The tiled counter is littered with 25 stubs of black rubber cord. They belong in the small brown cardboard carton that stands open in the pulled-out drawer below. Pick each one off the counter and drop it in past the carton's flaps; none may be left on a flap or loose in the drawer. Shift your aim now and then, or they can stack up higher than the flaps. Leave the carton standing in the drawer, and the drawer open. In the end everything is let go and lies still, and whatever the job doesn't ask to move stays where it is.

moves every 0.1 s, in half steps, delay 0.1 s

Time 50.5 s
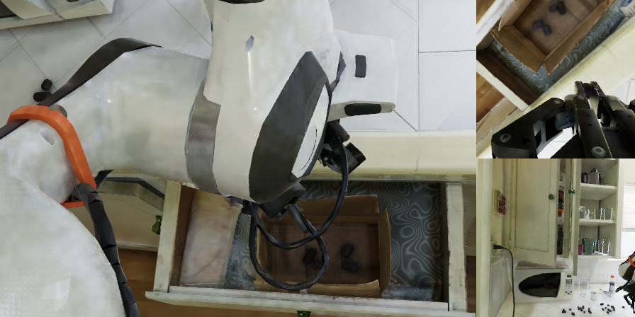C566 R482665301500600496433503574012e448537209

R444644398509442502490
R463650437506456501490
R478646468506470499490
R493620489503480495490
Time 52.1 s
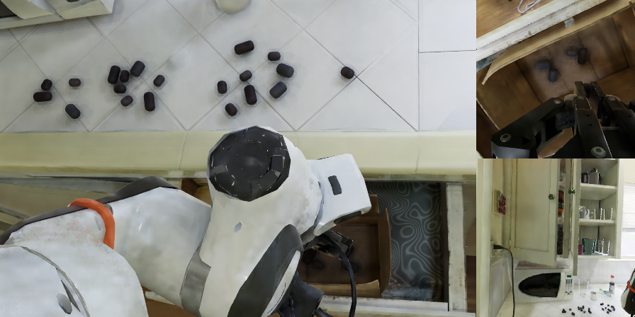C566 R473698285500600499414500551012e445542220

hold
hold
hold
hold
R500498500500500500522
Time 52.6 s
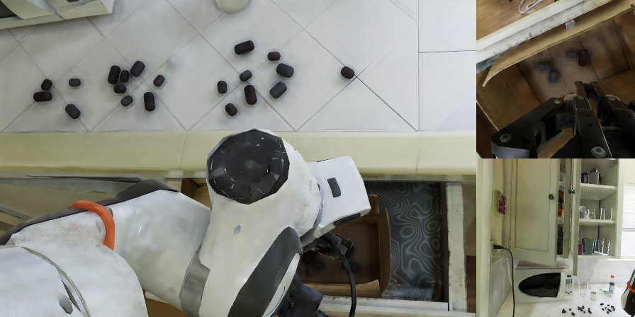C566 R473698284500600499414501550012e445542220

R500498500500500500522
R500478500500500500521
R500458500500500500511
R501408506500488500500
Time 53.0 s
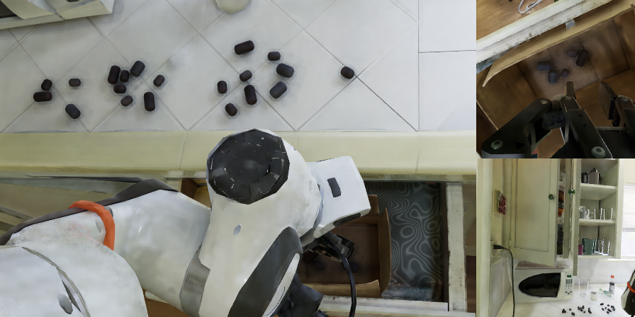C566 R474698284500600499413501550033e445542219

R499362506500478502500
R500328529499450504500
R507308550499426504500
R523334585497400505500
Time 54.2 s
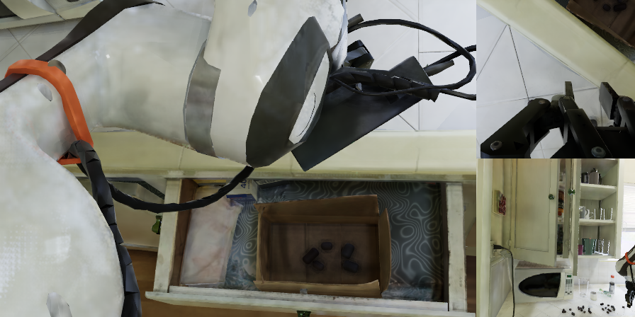C566 R485660318499600504415501447034e448540216

R545570627491444498500
R526578578491466498500
R512572542492482500500
R502552516494492499500
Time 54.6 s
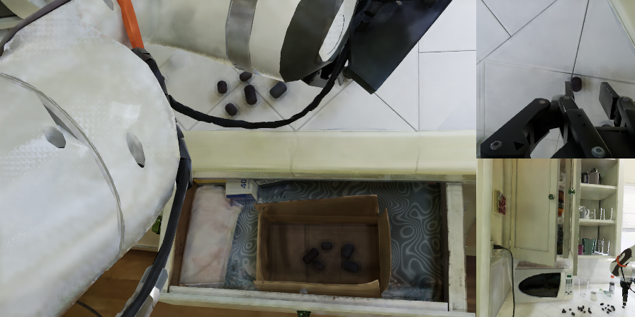C566 R491669333500600502433501426034e449551233

R495530507
R497510507
R498500511
R500498510
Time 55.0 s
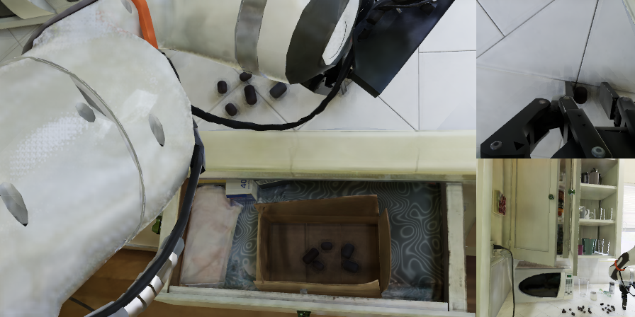C566 R491675333500600499435499424034e449555237

R500498510
R500498508
R500498508
R500498508
R500498508
R501500506
hold
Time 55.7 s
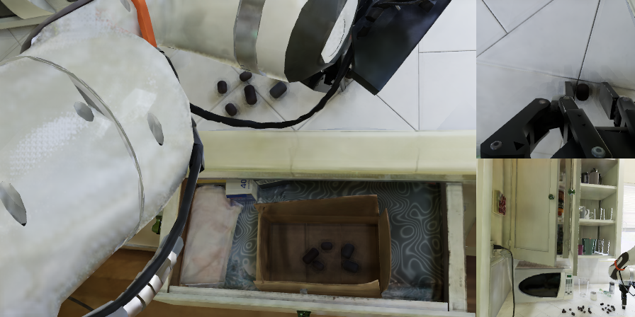C566 R491675334500600500435500424034e449555237

hold
hold
hold
hold
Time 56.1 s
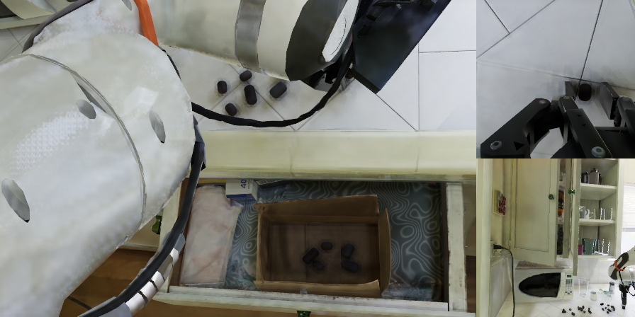C566 R491675335501600500435500424034e449555237

hold
hold
R498498498500500502467
R498498498500500502467
R500498498500500500470
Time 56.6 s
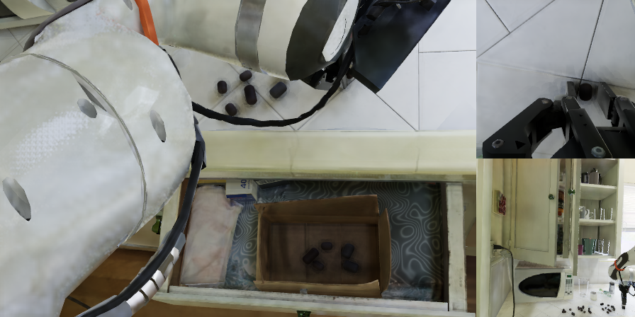C566 R491675335500600500435500424025e449555237

R500496498500498500481
R500484498500498500488
R500472498500500500488
R497446486498502500488
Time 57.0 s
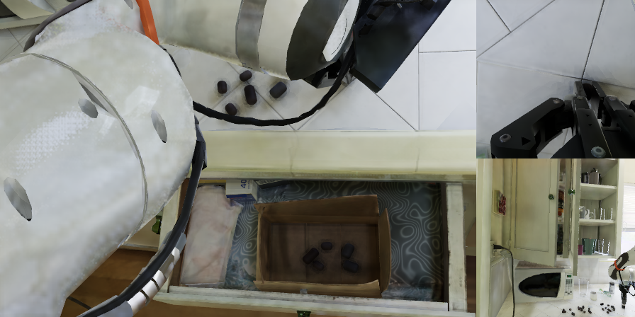C566 R491675335500600500435500424013e449555237

R494422473
R484418428498510500490
R474422385498520498490
R461448337496532499490
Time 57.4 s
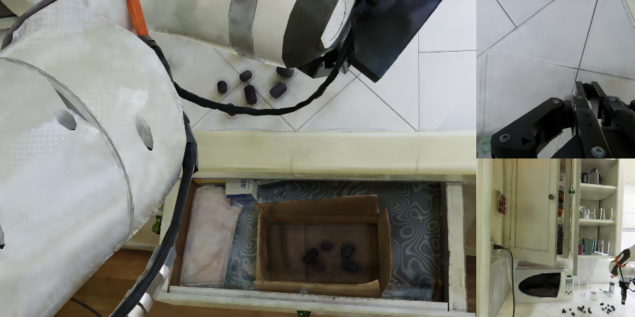C566 R491667334499600501434501425013e449551232

R447470305496540499490
R438494293498546498490
R436512291502548498490
R437550307504548499490
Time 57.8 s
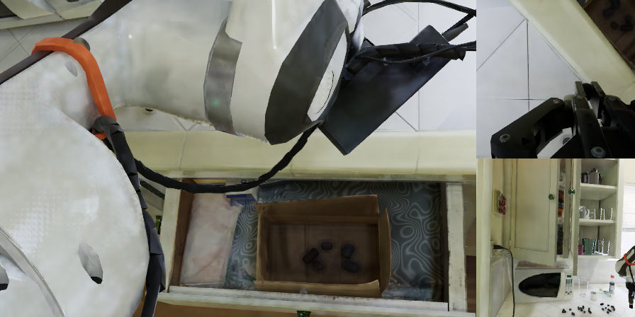C566 R487663312500600498422499438013e449541216

R441582323504548499490
R452618361504544499490
R461642394504540499490
R475642434502528498490
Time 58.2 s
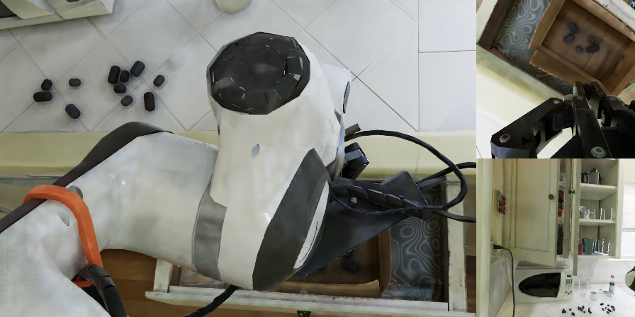C566 R480675289499600499410499457013e450536205

R485638462502520498490
R493612485499510496490
R499588494
R506554499
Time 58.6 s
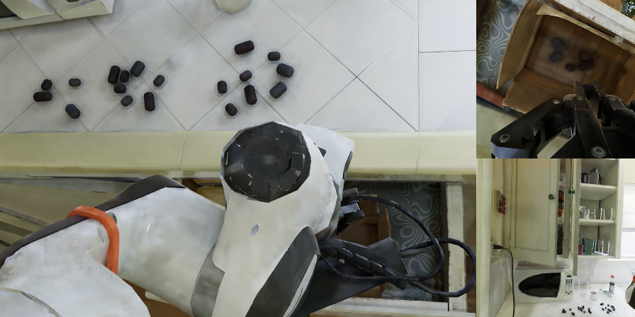C566 R477693283498600499406498466013e448539214

R509526502
R509508504
R505500503
hold
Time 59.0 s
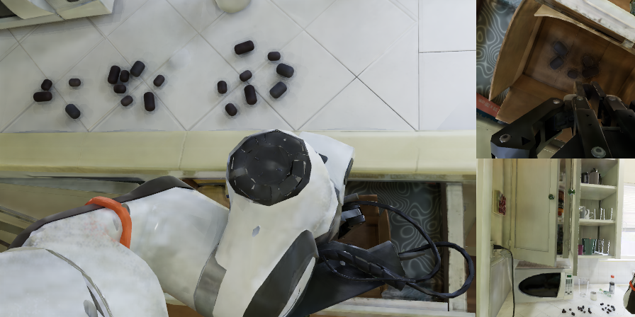C566 R477698283499600498406499466013e447542220

hold
hold
R501502496
R501502494
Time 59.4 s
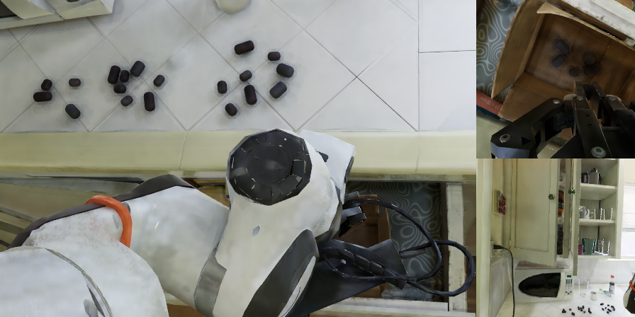C566 R477698284500600499406499466013e447542220

R501502494
R499502494
hold
hold
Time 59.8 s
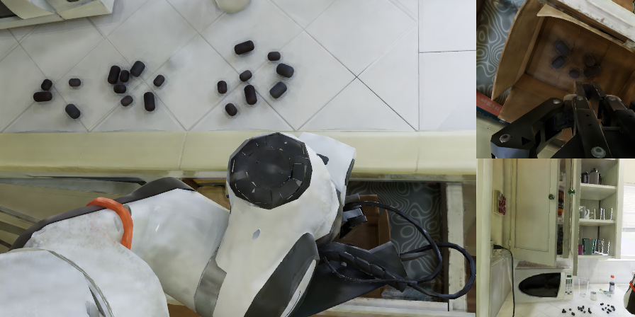C566 R477698283500600499406500466013e447542220

hold
hold
hold
R500498500500500500521
R500498500500500500521
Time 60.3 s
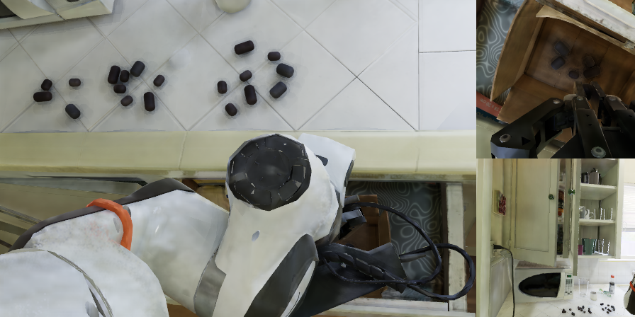C566 R477698283500600499406500466013e447542220

R500478500500500500519
R500458500500500500510
R499408506500512500500
R495362507500522500500
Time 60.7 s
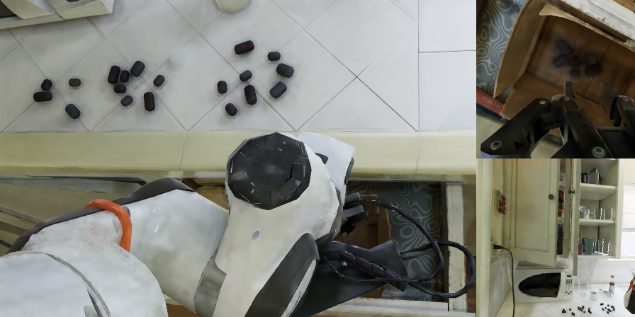C566 R478696284501600500406501466033e448541218

R484328528498552502500
R475310551499574504500
R471336589499594504500
R472368619496604501500
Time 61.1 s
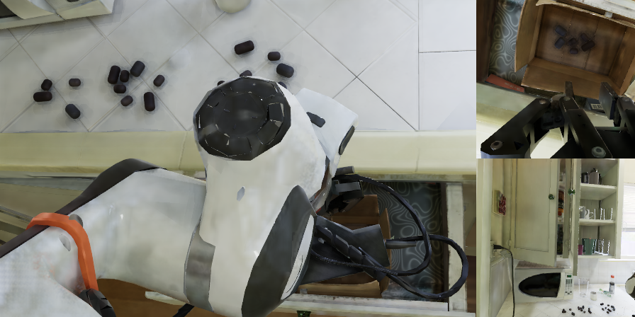C566 R477675290500600502401500489033e449536204

R472424648494610499500
R471468671489612498500
R471510671487598499500
R476536665485584497500
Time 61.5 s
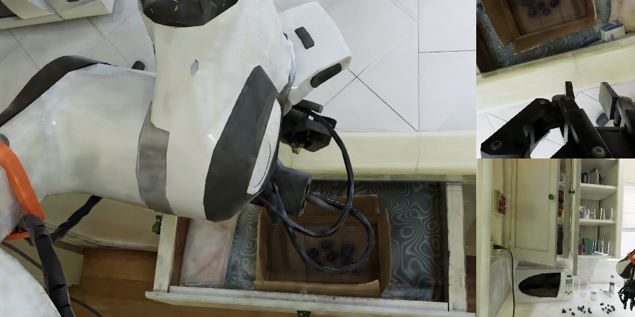C566 R471658310497600506409495541033e448536205

R486556637485564495500
R492566609487548495500
R496566571489532496500
R499562541491520498500
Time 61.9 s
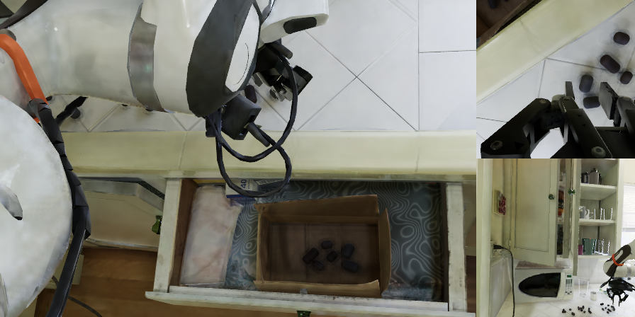C566 R468665329499600503425497566033e443544223

R500548516491512498500
R501536504493508497500
R500526500496508499500
R500520500498508498500
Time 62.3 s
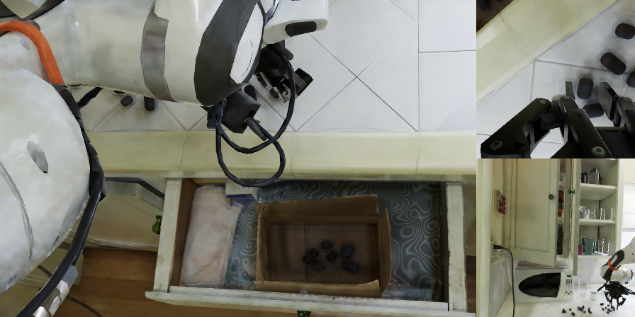C566 R468673331499600500428499569033e441549230

R500514502500506498500
R500510502500506498500
R498508500498506498500
R498506500498506498500
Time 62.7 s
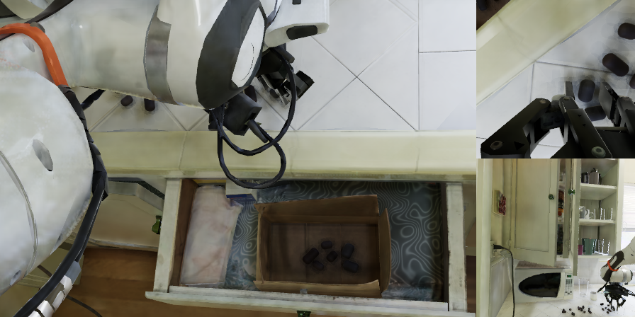C566 R468674331499600500428499569033e441549231

R498506500498506498500
R500506500498506498500
R500506500
R500504500
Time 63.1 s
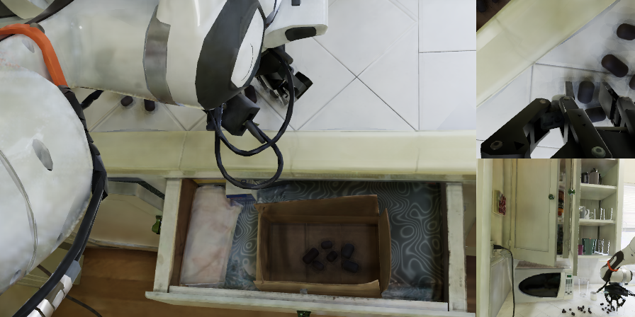C566 R468674331499600500429499571033e441550231

hold
hold
R503498503
R503498503
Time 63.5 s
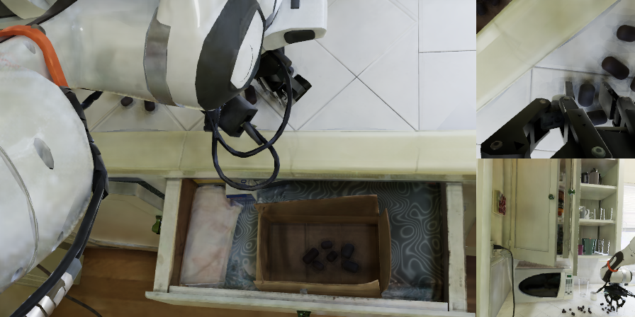C566 R468675331499600500430500572033e441550231

R502498502
hold
hold
hold
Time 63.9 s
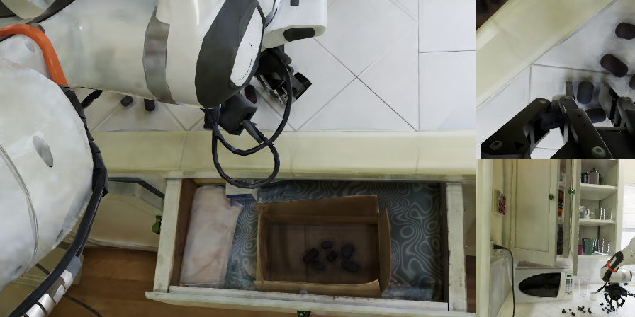C566 R468675331500600500430500571033e441550231

hold
hold
R502500498500500500467
R500498498500500500467
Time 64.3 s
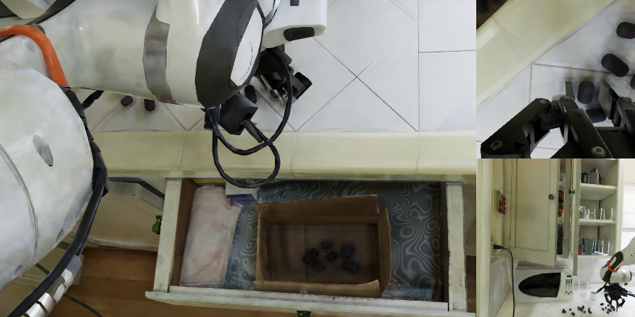C566 R468675331500600500430500571031e441550232

R500498498500500500471
R500498498500500500481
R500484498500500500484
R500468498500500500484
